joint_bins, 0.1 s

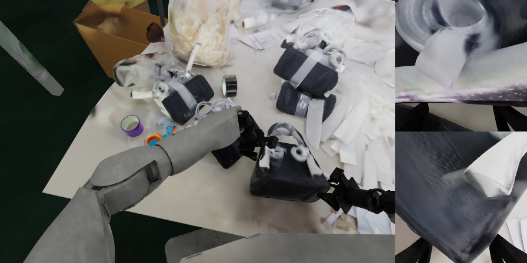R joints 20 -99 60 119 -62 15 -16, 185 -438 109, 48 25 -84, 47 -88 1, 57. L joints 50 2 -91 -63 3 8 62, 396 -277 76, -39 -40 -83, -72 69 1, 68. Torso joints -205. Base. Head -15 63. Camera 175 42 840, 44 -12 -89, -27 -96 0

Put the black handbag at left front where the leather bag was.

128 131 127 126 129 126 128 160 127 127 127 131 127 126 127 193 128 128 128 128 128 128
